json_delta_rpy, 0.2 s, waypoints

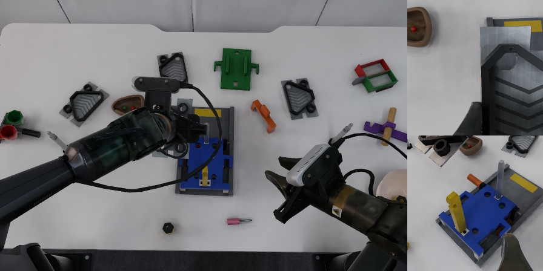R 179 -144 252, 57 58 -58, 68 -73 -6, 33. L 287 66 224, 46 -10 -88, -9 -99 7, 79. Camera -1 1 858, 38 0 -92, -1 -100 0

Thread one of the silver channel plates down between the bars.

{"right": {"position": {"x": 0.5, "y": 0.1, "z": -2.6}, "rotation": {"roll": -0.5, "pitch": 0.4, "yaw": 0.0}}, "left": {"position": {"x": -6.9, "y": -32.4, "z": -2.4}, "rotation": {"roll": 1.7, "pitch": -0.1, "yaw": 1.1}, "grip": 0.39}}
